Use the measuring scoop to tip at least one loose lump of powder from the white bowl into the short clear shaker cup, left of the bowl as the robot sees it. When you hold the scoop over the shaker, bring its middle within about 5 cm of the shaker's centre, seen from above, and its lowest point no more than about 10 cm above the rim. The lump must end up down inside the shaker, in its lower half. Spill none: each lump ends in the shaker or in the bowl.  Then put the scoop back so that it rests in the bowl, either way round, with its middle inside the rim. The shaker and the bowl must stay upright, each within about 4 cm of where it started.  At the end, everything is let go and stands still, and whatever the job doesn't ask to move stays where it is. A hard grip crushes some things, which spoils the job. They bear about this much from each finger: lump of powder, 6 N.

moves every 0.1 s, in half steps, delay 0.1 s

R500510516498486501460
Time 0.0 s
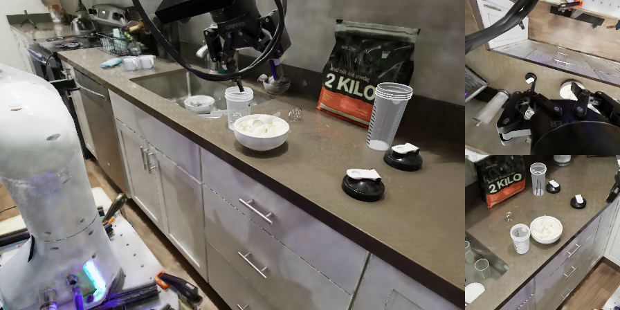C531 R512539376534594508424523561088e384479313

R502520535495474503460
R503530556491460504460
R506538569490450506460
R508542576490444506460
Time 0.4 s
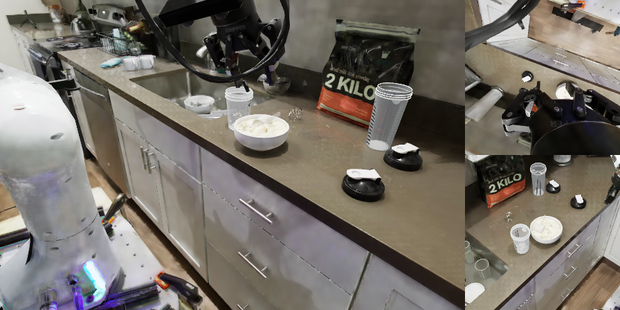C531 R511541380532594509417524551062e387477312

R512540577490444506460
R514538576490442506460
R516534576488442505460
R516534576488442507470
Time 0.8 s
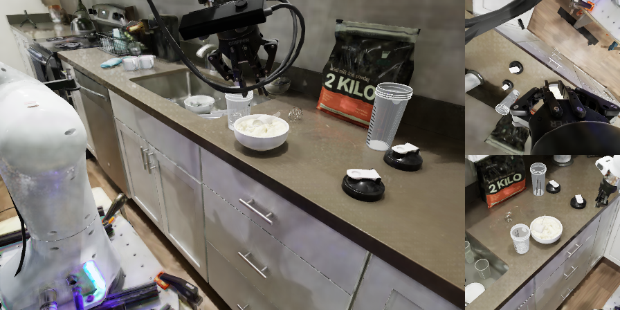C531 R511548391527596512406523525025e397472312

R518534578488444507479
R518534578488444507488
R517534580490444508500
R517534580490442508500
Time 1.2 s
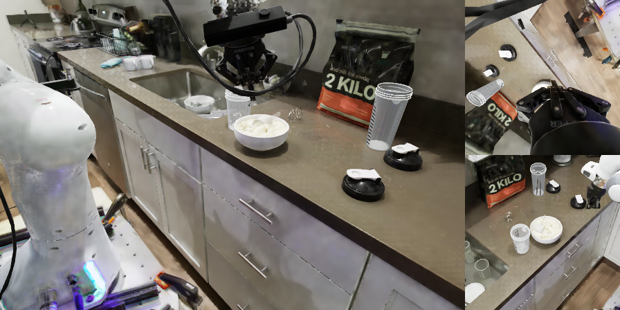C531 R511554401520597512402521497000e409467316

R517534582490442508500
R517534582490444508500
R516536584490444508500
R518536585492444508500
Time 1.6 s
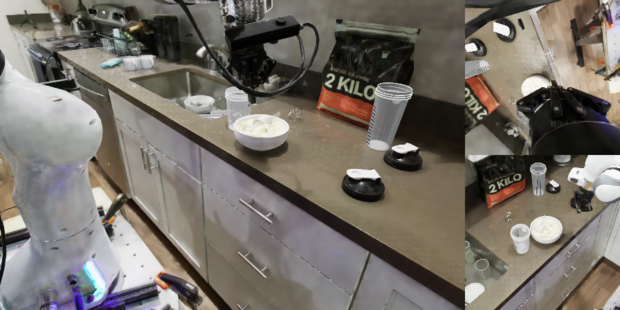C531 R511560411514598510407516468000e420463323

R519538583492444508500
R519540583490444506500
R519542581490444506500
R519550581490444506500
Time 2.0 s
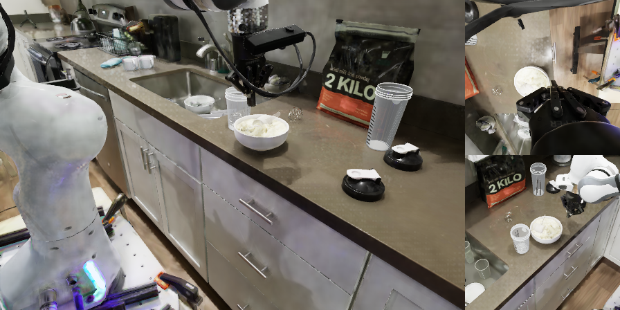C531 R512566422508599508419511443000e429461335

R520554579490444506500
R520562569490450506500
R519562556493456504500
R518558546495464505500
